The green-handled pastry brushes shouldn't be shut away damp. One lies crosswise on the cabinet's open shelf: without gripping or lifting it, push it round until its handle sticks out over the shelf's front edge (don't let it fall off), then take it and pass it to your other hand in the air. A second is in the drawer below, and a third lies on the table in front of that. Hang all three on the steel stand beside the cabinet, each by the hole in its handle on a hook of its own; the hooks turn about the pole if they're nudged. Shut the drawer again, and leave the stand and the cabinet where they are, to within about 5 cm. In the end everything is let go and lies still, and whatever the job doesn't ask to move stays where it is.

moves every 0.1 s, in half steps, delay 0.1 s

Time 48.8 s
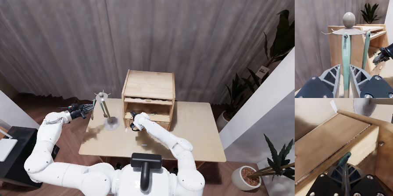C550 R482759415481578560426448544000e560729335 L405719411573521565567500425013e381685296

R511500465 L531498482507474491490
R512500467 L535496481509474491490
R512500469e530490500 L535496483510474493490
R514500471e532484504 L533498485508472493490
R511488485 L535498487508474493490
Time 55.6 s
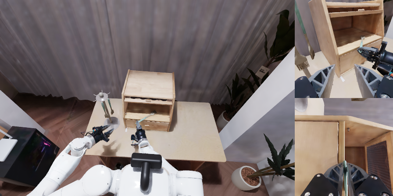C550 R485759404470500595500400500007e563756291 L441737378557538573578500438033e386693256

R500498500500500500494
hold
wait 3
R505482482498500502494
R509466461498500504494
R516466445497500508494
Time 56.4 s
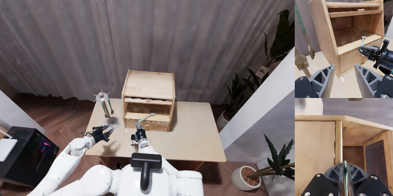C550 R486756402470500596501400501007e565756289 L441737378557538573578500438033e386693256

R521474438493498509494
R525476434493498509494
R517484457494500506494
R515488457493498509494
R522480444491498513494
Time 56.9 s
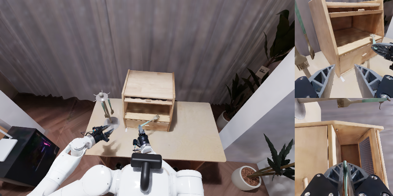C550 R491749389470503595509401505007e572755280 L441737378557538573578500438033e386693256

R524482446491500513494
R521484454489500517494
R521484456486498523494
R516490471482498527494
R509496487480498530494e489498461
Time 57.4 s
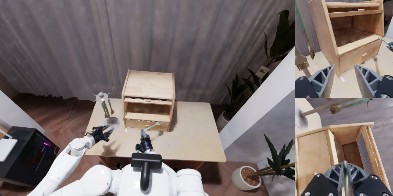C550 R496745377468508594525405516007e578752269 L441737378557538573578500438033e386693256

R506498498480498532494e481502465
R506500500479500534494
R506500502480500532494
R504498502480498532494
R506500502478498532494
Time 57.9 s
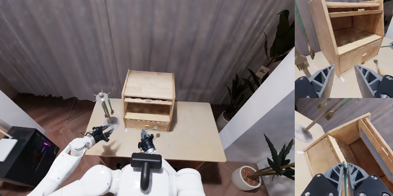C550 R497745376462515591551421534007e574752262 L441737378557538573578500438033e386693256

R506500502480500532494
R504500502480500532494
R504500500479498534494
R504498502482498529494 L528510494502504498500
R506500502486500523494 L557520488506510498500
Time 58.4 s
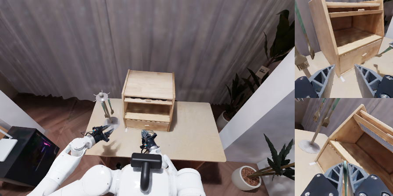C550 R497745376455520587570447548007e569753257 L441738378558538573578500438033e385693257

R504500500488500521494 L565520485506512498500
R502500500486500521494 L565520485506512498500
R502500502486498523494 L569522483508512497500
R504498502488500521494 L565520483506512498500
R506500502486500521494 L565520483506512498500e484484555
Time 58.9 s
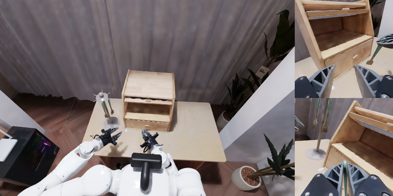C550 R498745376450521584578469554007e565753254 L457743375565532569572504431033e383692265

R502500500486498523494 L567520485508512497500e483482567
R504500502488500521494 L565524481504512498500
R504502500486500521494 L563522481504512498500
R504502500486500521494 L565520483506512496500
R504502502487500519494 L557520486506510498500
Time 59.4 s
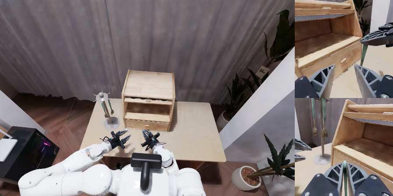C550 R498745376445521581581492558007e559753253 L473748371572526564564507424033e380690281

R502502502493500513494 L531516490502506500500
R502502500493500511494 L525512492502504498500
R500502498493498511494 L528510494504504498500
R502500500495498510494 L529512492502506500500
R502502500495500508494 L522510494
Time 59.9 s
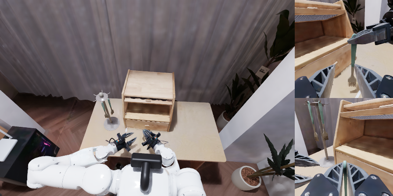C550 R498745376442521579581505558007e556753252 L482751369576523561561509421033e380689294

R500502500494500506494 L518506497502504500500
R500502500496500506494 L516504495
R500500500496500506494 L512504497502502500500
R500500500496500504494 L514504497
R500500500496500504494 L514506497502502498500
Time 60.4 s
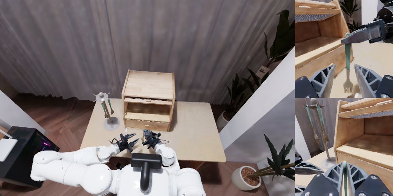C550 R499745377441520578581512558007e554753252 L487753368578522559558510419033e381689301

L512504497
L504504500
Le497504492
Le497504490
hold
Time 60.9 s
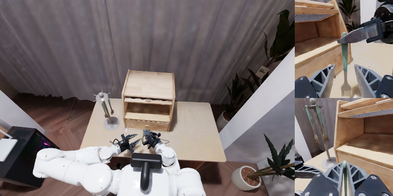C550 R499745377441520578580514558007e553753252 L489754367579521558557510419033e382690304

hold
hold
hold
hold
hold
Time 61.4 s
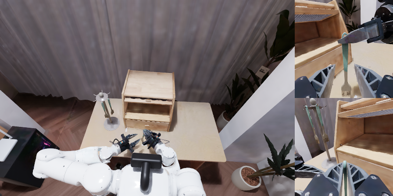C550 R499745377441520578580514558007e553753252 L489754368579521558557510419033e382690305

hold
L517502511
L532504522
L534504523
L525506518500502500500
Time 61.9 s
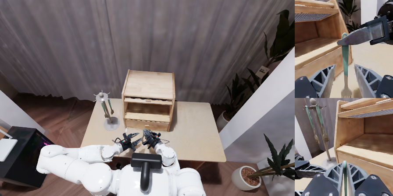C550 R499745377441520578580514558007e553753252 L492754370579521558557510419033e384691309

L517504513
L513504511
L513504511
L513502509
L511502509
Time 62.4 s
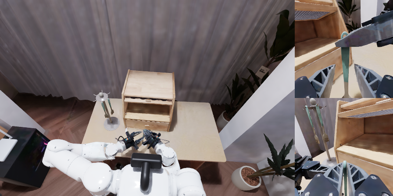C550 R499745377441520578580514558007e553753252 L497756374579521557557510418033e387692317

L511502509
L511502509
L508502505
L504502502500500500467
L500502502500500500467
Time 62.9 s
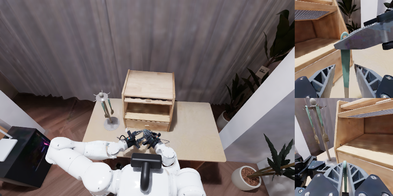C550 R499745377441520578580514558007e553753252 L500756375579521557557511418027e389693320

L500500502500500500481
L500500500500500500489
L500500500500500500489
L500500500500500500489
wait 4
R500500500500498502521
R500500500500498502521
R502502500500500500515
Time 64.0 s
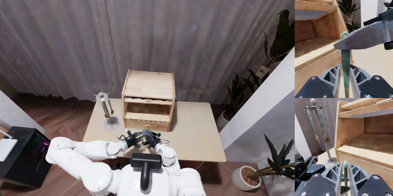C550 R499745376440520577580515558017e553753252 L500756375579521557556511418013e389693320

hold
hold
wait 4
R518494477
R537488455
R531490462
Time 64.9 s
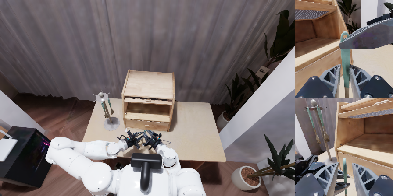C550 R501744374440520577580515558026e555752249 L500756375579521557556511418013e388692319

R537496479 L470496500
R549496486 L440494499
R557496490 L430492501
R562498497 L436482505500496500490
R566498503 L437470511498496500490
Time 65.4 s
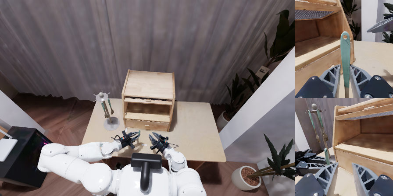C550 R513743368439520577580516559026e560748242 L488755375579522557557510418013e384690309

R569500505 L441464511498496500490
R569502505 L441460513500496500490
R569502507 L441460511498496500490
R569502507 L441460513
R542500505 L443458512500496498490
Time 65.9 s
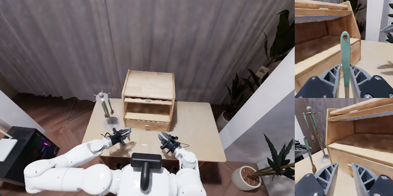C550 R530743369439520577580516559026e565747242 L472748377577524559559508420013e379689288

R514500503 L439460515498494500490
L437462515e502490454
L437460517500496500490e503488466
L435470517496496502490
L435472517496496502490
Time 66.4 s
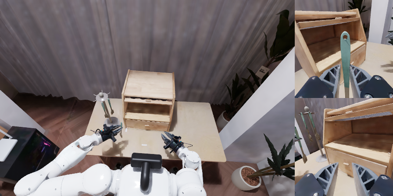C550 R533743370440520578580515558026e566747242 L457738380575526561562506421013e380688275

L437468519500496500490
L436468523500494500490
L436470523498494502490
L436472523498496502490
L434472525498496500490
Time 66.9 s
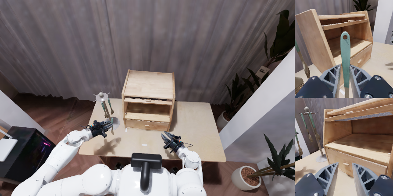C550 R533743370440520577580515558026e566747242 L441732385573528562564504423013e381688270

L434474527498494500490e499488508
L436476529498494502490e497488514
L436482527
L434480527496496500490
L434480529496494500490
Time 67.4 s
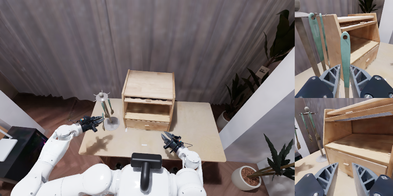C550 R533743370440520577580515558026e566747242 L424726391570531564567502426013e380687273

L436478531
L440480529498496502490
L459486519
L469486516
L471488514500498500490
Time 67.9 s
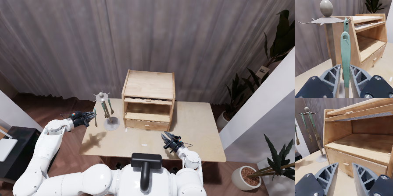C550 R533743370440520577580515558026e566747242 L411723397568533566569501428013e380687278

L469488514
L477490512
L481490511498498500490
L485490509
L486492507
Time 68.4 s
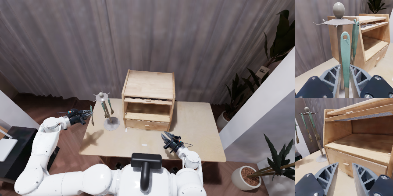C550 R533743370440520577580515558026e566747242 L404721400567534566570500429013e379687281

L486494505
L486492507
L488492507
L494494504
L498496502
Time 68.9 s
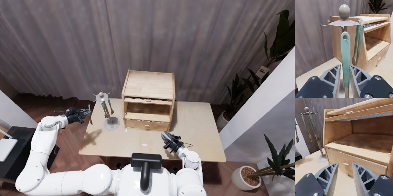C550 R533743370440520577580515558026e566747242 L401720401567534566571500429013e379687283

hold
hold
hold
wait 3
L507484515500508502490
L512470531502514504490
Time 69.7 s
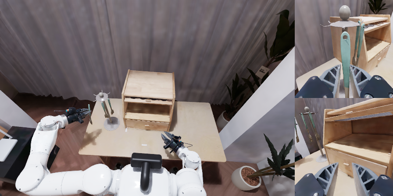C550 R533743370440520577580515558026e566747242 L402719402568534565570500428013e379687284

L510480527504508502490
L505500514
L507508510
L511508509
L506508504
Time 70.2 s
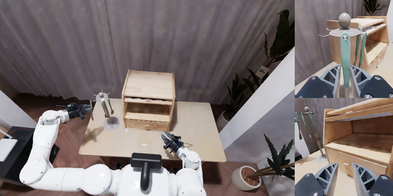C550 R533743370440520577580515558026e566747242 L404715407570533563566502425013e379686291

L502508500
L502506500
L502506500
L500506498
L500506498
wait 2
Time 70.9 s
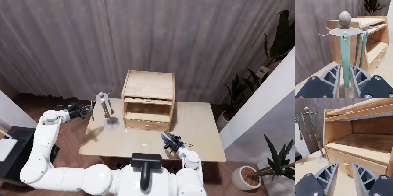C550 R533743370440520577580515558026e566747242 L405716407570534563566502425013e380686291

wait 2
L504504504
L509506507
L513508507
L513506507
L511508507
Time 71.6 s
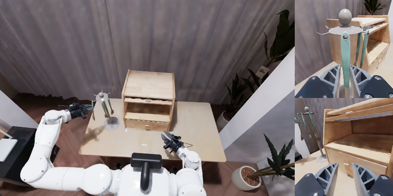C550 R533743370440520577580515558026e566747242 L406717408570534563566502425013e380686292

L511508507
L506506506
L508504505
L509504509
L506502506
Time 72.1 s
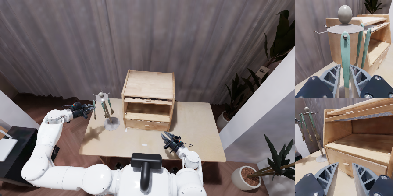C550 R533743370440520577580515558026e566747242 L408719410570534563566502425013e380686293

hold
hold
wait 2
L502500504504500498490
L504500506508500493490
L504504506507500491490
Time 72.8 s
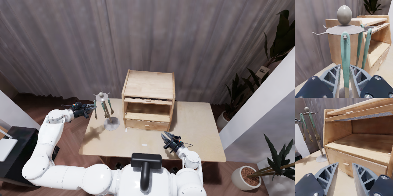C550 R533743370440520577580515558026e566747242 L409719411571531563566502425013e380686294

L502504506507500491490
L502504504507500491490
L502504504507500489490
L502504504509500489490
L502504504507500491490
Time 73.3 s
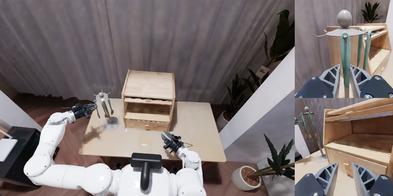C550 R533743370440520577580515558026e566747242 L411719413574519565566502425013e380687296

L500504502
hold
L500502500500500500523
L500500500500500500523
L500500500500500500517
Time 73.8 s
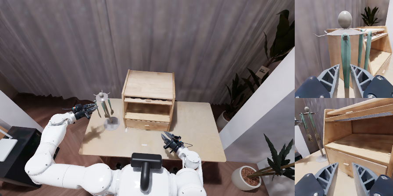C550 R533743370440520577580515558026e566747242 L411719413574516565566502425017e380687297

hold
hold
hold
hold
hold
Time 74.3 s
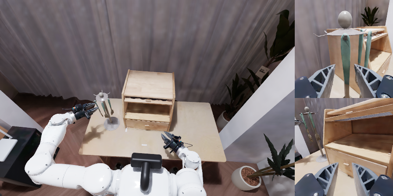C550 R533743370440520577580515558026e566747242 L411719413574516565566502425033e380687297

hold
L485504485
L470508474
L472508480
L479506484
L481504481
L477506482
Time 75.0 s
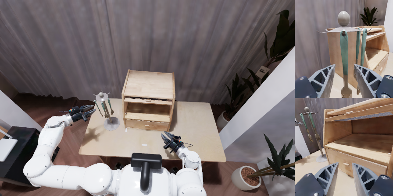C550 R533743370440520577580515558026e566747242 L406720408574516565566502425033e380687294

L481504487
L485504489
L485502489
L485502489
L487502491
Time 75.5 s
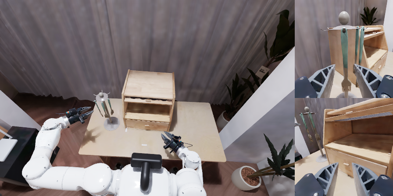C550 R533743370440520577580515558026e566747242 L402721405574516565566502425033e380687292

L489504491
L492502495
L496502498
hold
hold
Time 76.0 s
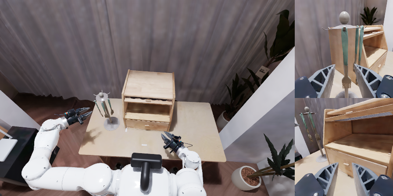C550 R533743370440520577580515558026e566747242 L401722404574516565566502425034e380687291

hold
hold
hold
hold
hold
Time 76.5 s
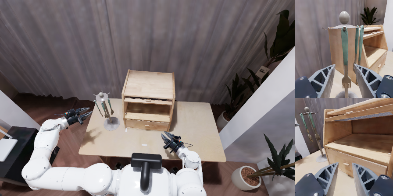C550 R533743370440520577580515558026e566747242 L401722404574516565566502425034e380687291

hold
hold
hold
hold
hold
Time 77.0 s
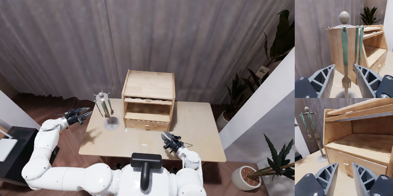C550 R533743370440520577580515558026e566747242 L401722404574516565566502425034e380687291

done
